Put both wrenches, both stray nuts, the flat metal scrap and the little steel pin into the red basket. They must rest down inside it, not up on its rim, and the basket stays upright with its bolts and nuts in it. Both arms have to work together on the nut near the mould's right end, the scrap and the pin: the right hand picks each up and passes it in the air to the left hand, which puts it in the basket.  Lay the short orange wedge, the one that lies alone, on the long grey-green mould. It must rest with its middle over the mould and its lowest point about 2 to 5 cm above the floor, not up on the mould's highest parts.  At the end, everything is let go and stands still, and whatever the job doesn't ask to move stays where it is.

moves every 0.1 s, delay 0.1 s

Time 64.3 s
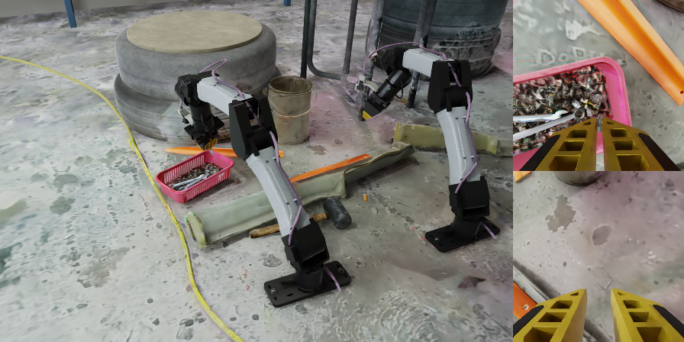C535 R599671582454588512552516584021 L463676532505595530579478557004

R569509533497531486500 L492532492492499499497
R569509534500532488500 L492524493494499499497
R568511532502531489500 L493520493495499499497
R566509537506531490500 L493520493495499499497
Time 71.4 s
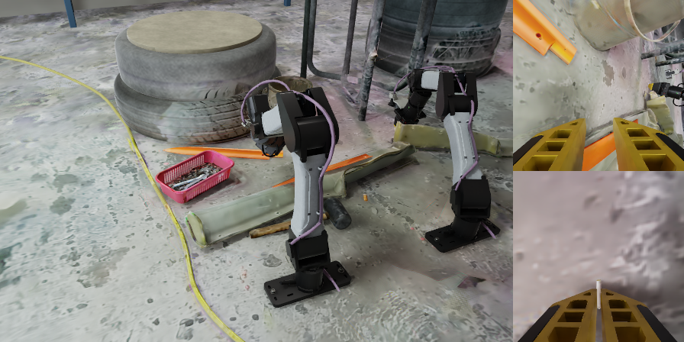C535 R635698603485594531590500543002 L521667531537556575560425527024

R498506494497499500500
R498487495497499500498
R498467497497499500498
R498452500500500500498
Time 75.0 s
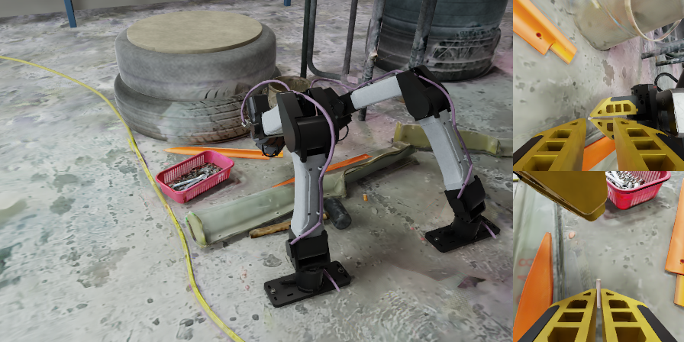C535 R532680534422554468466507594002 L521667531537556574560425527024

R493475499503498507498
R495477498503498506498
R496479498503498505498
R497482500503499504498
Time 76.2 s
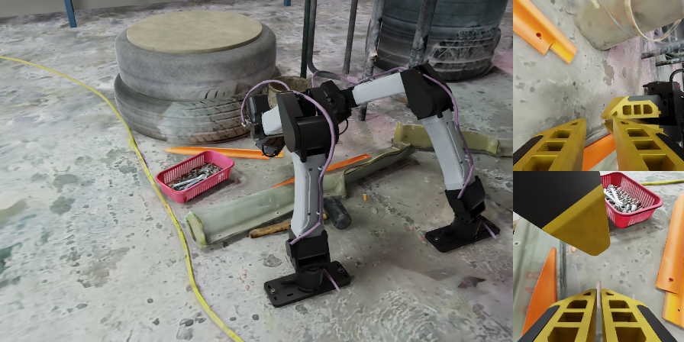C535 R530673534419549468464502593002 L521667531537556574560425527024

R500505501
R500505501
R500505501
R500505501
R500505501
R500505501
R500504501
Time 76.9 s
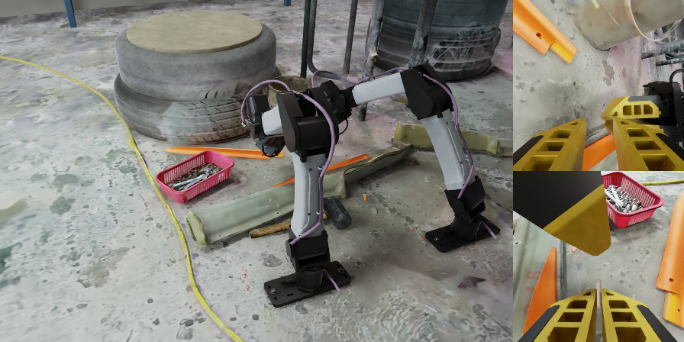C535 R530673534419549467463502593002 L521667531537556574560425527024

R500503501
hold
hold
hold
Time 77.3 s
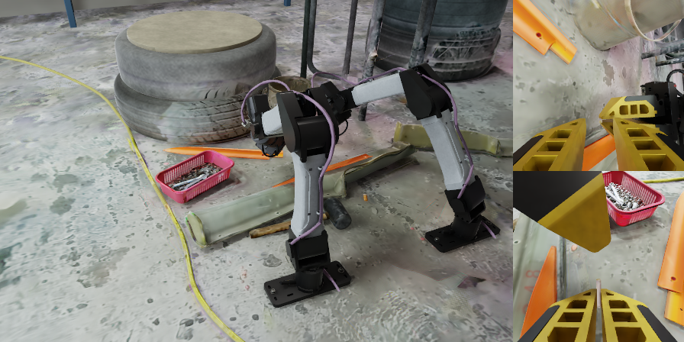C535 R530674534419549467463502593002 L521667531537556574560425527024

L503503502500500500491
L506505503500500500491
L508507504500500500495
L509508506
L507508507
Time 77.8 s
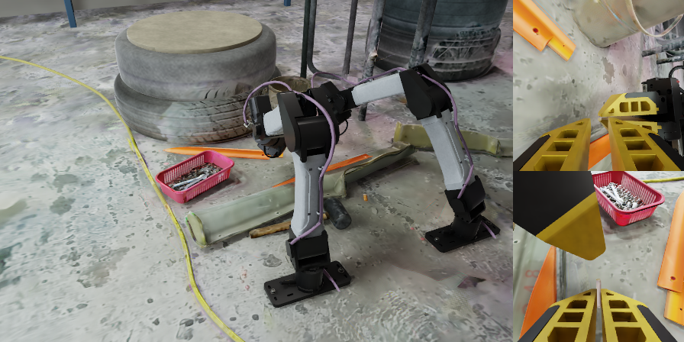C535 R530674534420550467464502593002 L524668531537556574561425526015

L506509507
L505510507
L505509507
L504508507
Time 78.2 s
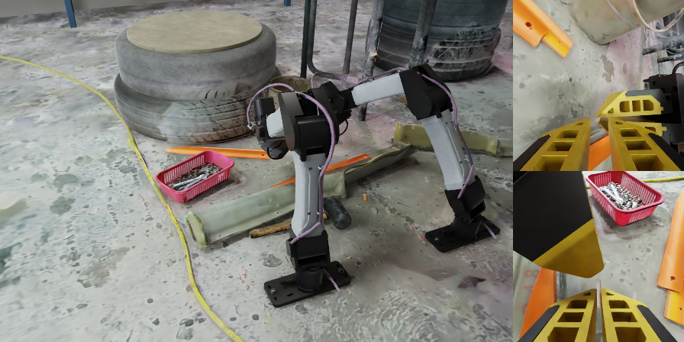C535 R530674534420550468464502593002 L526670532537556574561425526015

L503507506
L501506505
L500505504
L500504504
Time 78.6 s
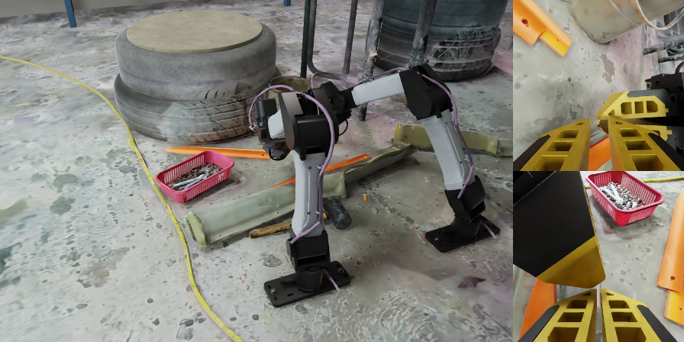C535 R530674534420550468464502593002 L527671532537556574561425526015

L500504504
L500504504
L500503503
L500501502
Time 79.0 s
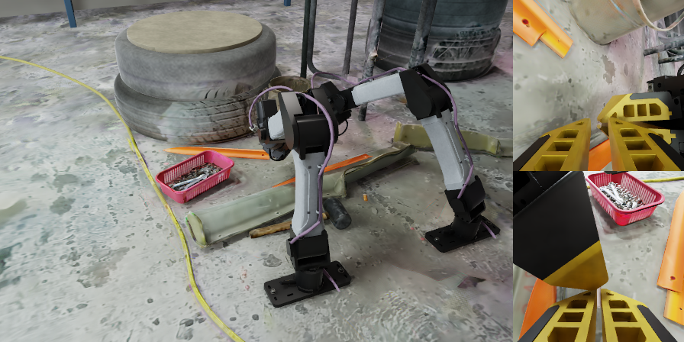C535 R530674534420550468464502593002 L527672533537556574561425527015

hold
hold
hold
hold
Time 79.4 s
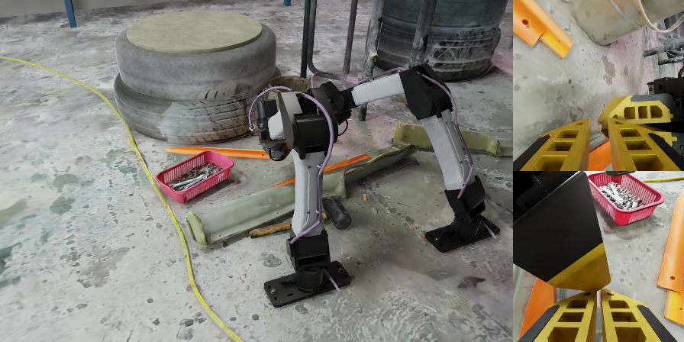C535 R530674534420550468464502593002 L527672533537556575560425527015

L500500501500500500495
L499500501500500500495
L499500501500500500487
L499500501500500500489
hold
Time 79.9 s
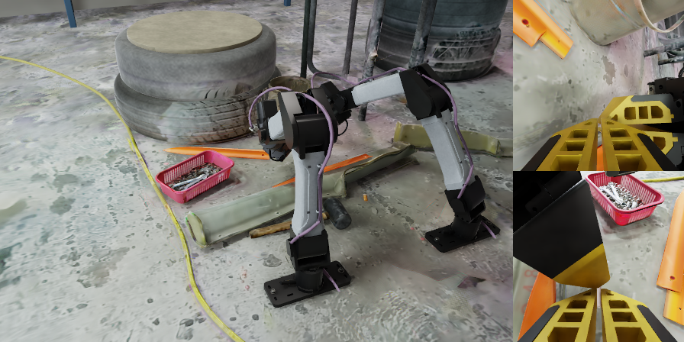C535 R530674534420550468464502593002 L527672534537556575560425527003

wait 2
R500499500500500501518 L499499501
R500499500500500501518 L498498500
R510488502500500501514 L491491497499500500498
R519478503 L484484495499501501498
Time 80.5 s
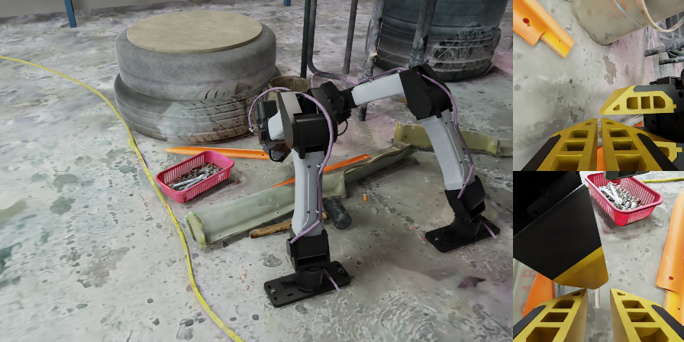C535 R530674534419550468464501593019 L527673533537557574560425528003

R531468500 L468488494493501504498
R540457499 L454494494489501507498
R542451494 L443502493483502509498
R540452490501498503500 L441513488477503509498
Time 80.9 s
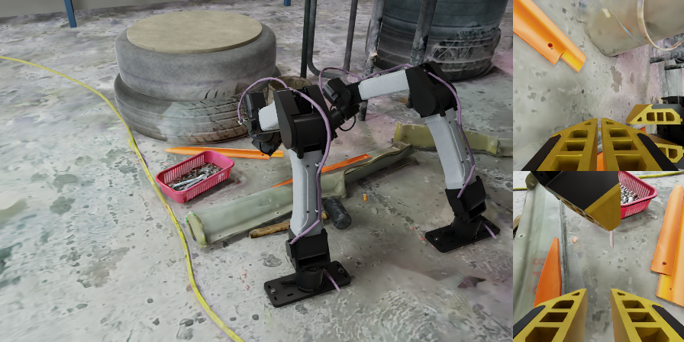C535 R540669538419551470466502594019 L513668536531563572564430533003

R530472487500497502500 L440518483472504509498
R522491486498497501500 L441516479471504510498
R512500486498497501500 L442515476470504510498
R509501486497497500500 L443515473469504510498
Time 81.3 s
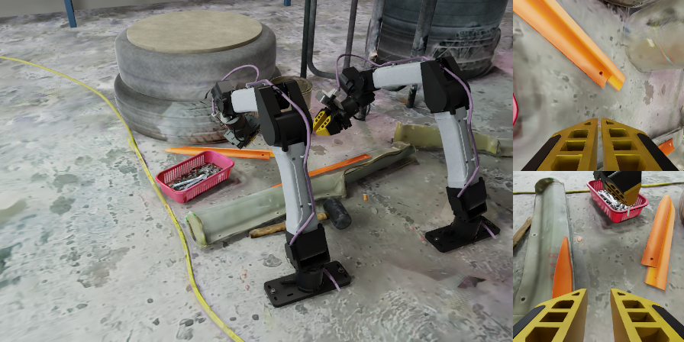C535 R547664538419550470466500594019 L490670537523579556571446546003

R506496488498498501500 L443520472468503509498
R505493490498498501500 L443524470467502509498
R504493490498498501500 L451530468473501510498
R504493490498499501500 L459532467479500511498
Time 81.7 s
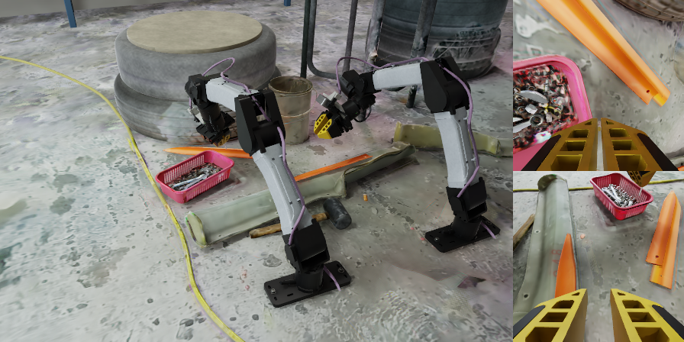C535 R547664537419550469465500594019 L468675538511592538576468556003

R504493491 L478533468483501506498
R503494494 L486531479487501503498
R501494498 L495529485490501500498
R500498499 L499525488491501498498
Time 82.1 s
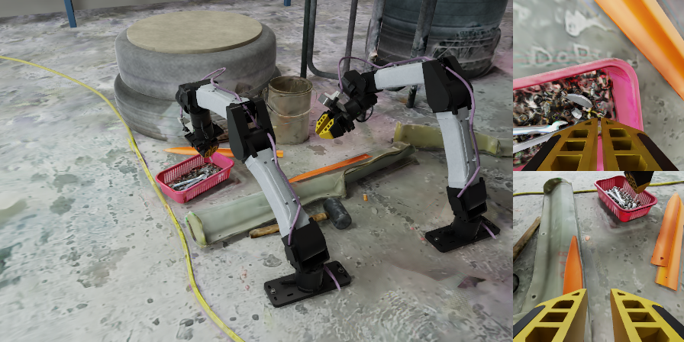C535 R548663535419549468464502593019 L463684532506596526578479559003

L500513490494501498498
L500506491496501498498
L500501492497500499498
L500499492497500499498
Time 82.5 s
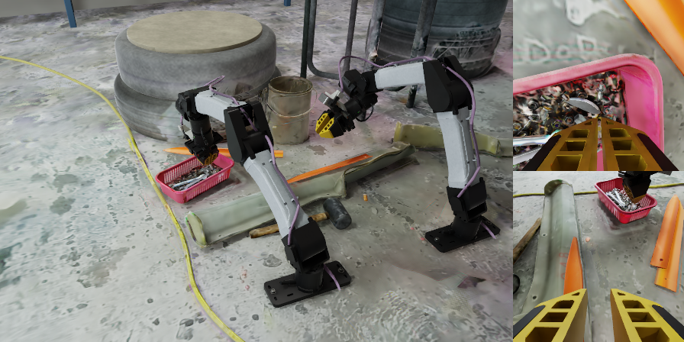C535 R548662535419549468464502593019 L463688532507597524578480559003

L500499492497500499498
L500499492497500499498
L500500493
L500501494
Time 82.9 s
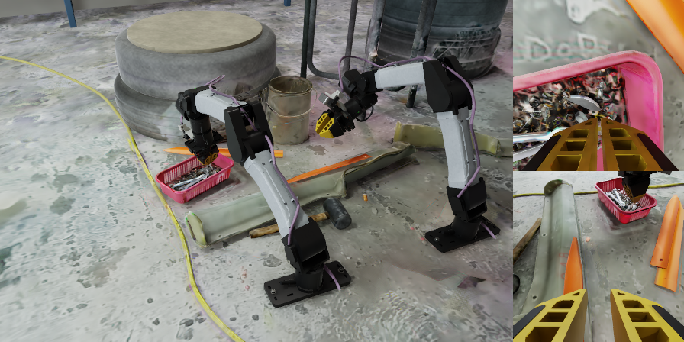C535 R548663535419549468464502593019 L463687531507597522578481559003

L500501496
L500501498
hold
hold
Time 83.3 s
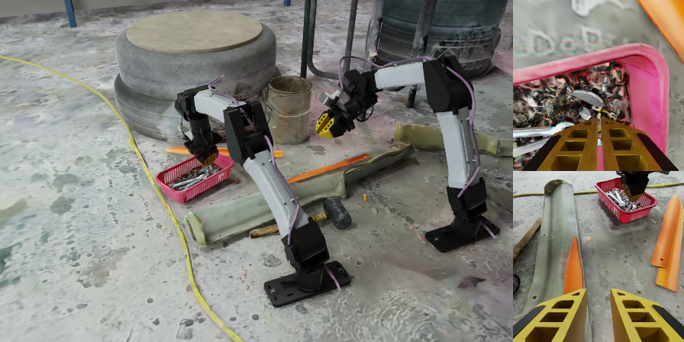C535 R548663535419549468464502593019 L463687530508598521578481559003

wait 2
L500501501500500500514
L500500501500500500512
L500490501502500501509
L500479501504500502500
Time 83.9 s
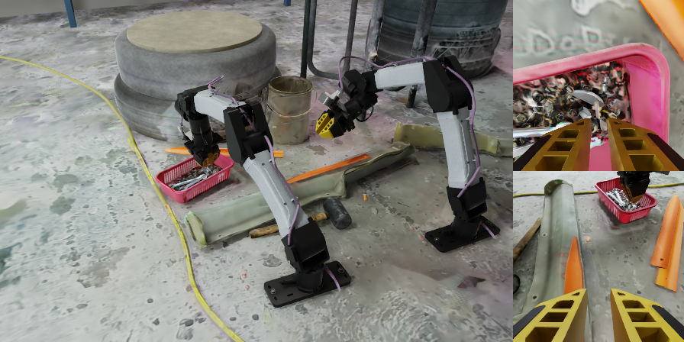C535 R548663535419549468464502593019 L463687530508598521578481559014

L501457497506499503500
L503435492509499505500
L505422487509499505500
L507418484510499506500
